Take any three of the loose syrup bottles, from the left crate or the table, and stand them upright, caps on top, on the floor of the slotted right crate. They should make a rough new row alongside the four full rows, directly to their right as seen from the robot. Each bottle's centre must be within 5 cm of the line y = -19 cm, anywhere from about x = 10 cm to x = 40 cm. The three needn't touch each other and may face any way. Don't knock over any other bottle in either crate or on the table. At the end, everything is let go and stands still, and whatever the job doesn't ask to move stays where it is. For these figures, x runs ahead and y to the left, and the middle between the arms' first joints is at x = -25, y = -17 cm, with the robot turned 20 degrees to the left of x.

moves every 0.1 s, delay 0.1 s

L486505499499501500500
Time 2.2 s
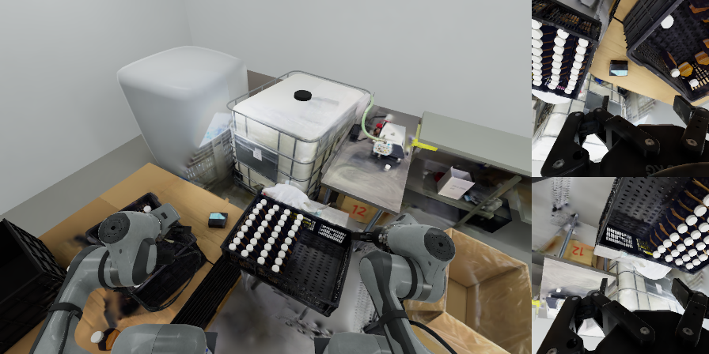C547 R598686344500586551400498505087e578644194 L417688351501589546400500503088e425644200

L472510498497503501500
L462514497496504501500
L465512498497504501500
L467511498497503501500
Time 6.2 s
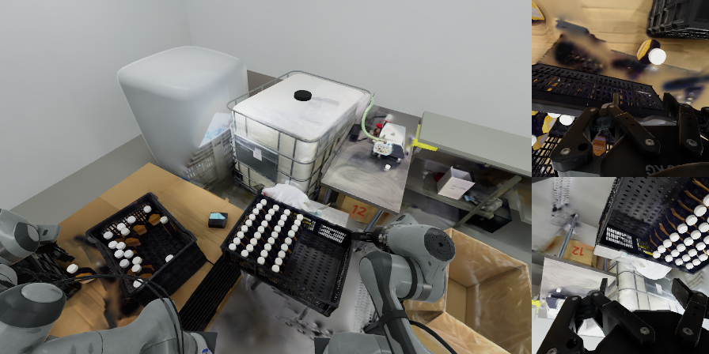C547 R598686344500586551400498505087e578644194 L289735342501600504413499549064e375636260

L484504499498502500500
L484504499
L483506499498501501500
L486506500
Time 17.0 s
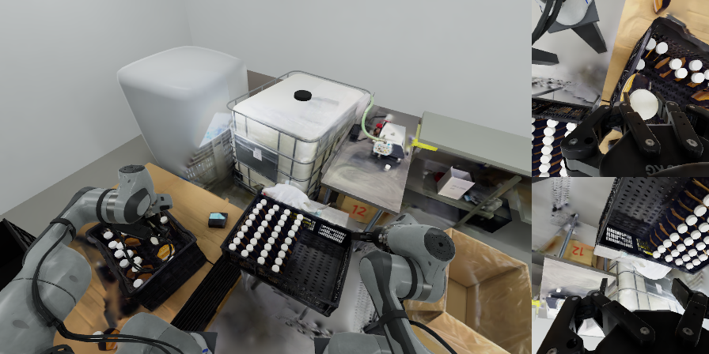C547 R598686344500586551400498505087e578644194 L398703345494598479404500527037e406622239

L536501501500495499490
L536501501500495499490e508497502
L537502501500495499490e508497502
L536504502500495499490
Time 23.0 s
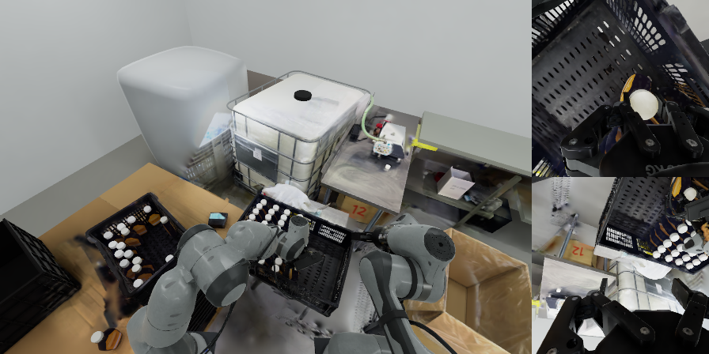C547 R598686344500586551400498505087e578644194 L544777346508598480407500462037e468638301

L500507501
L500504501
L500502501
hold
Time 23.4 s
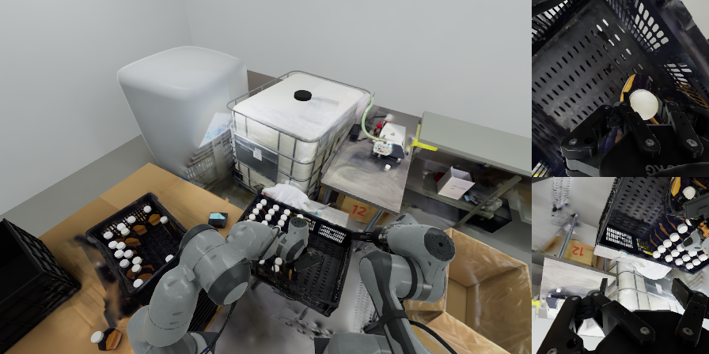C547 R598686344500586551400498505087e578644194 L544779346508598480407500462037e469639301

hold
hold
hold
L500503501
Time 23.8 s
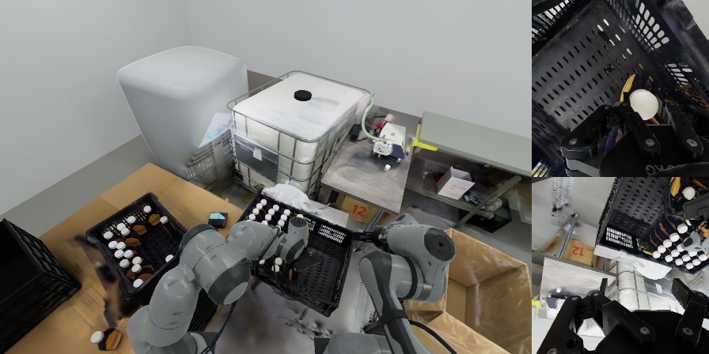C547 R598686344500586551400498505087e578644194 L544779347508598480408500462037e469639301

L500506500
L500505500
L500507500
L500510500
L500500500
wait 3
L500500500500500500523
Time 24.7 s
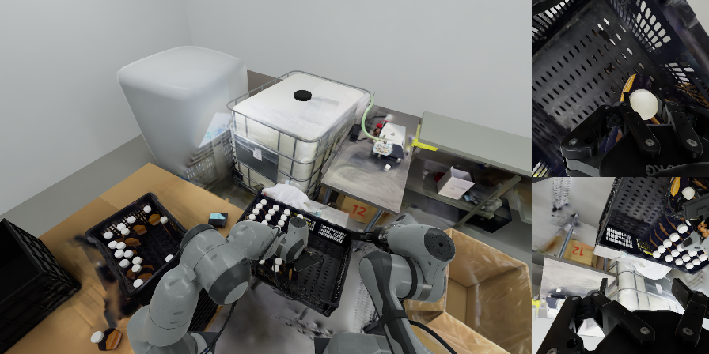C547 R598686344500586551400498505087e578644194 L544780347509598480408500462037e469639302

L500500500500500500523
L500500500500500500523
L500501500500500500515
L500501500500500500506
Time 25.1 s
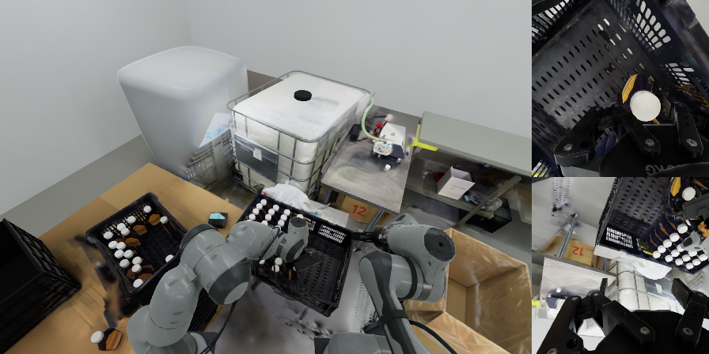C547 R598686344500586551400498505087e578644194 L544780347509598480408500462057e469639302

hold
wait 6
L500480500
L500460500
L492441499
